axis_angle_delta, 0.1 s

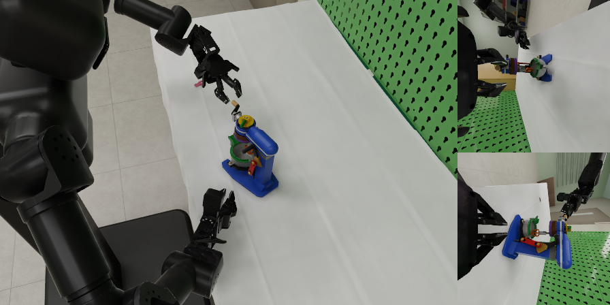R 377 -85 75, 51 80 -32, 84 -54 0, 15. L 460 189 215, 33 -80 -50, 92 39 -1, 42. Camera 242 -662 1050, 14 60 -79, 97 -23 0

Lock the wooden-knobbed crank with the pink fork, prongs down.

right position: 0.0 0.0 0.0; gripper: 1.6
left position: -0.2 0.4 -0.1; rotation: 0.50 0.80 0.33 0.1; gripper: 4.3
